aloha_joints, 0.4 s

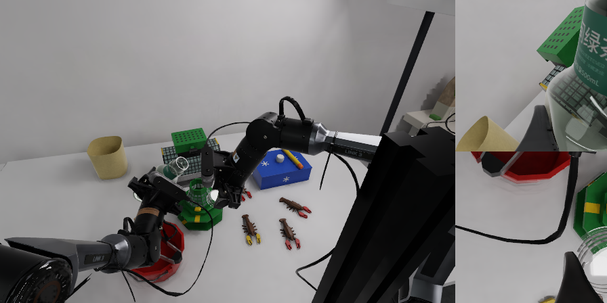R joints 47 98 -90 9 59 -40, 269 47 201, 18 40 -90, 98 -13 14, 40. L joints -28 83 -24 -20 -53 53, 367 175 196, 98 -20 -9, -21 -70 -68, 60. Camera -143 116 650, 78 -18 -60, -22 -98 0
[-0.487, 1.456, -0.413, -0.343, -0.920, 0.928, 0.60, 0.822, 1.704, -1.566, 0.164, 1.035, -0.692, 0.40]

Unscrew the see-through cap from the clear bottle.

[-0.483, 1.457, -0.413, -0.343, -0.921, 0.922, 0.19, 0.906, 1.772, -1.353, 0.110, 1.106, -0.482, 0.00]
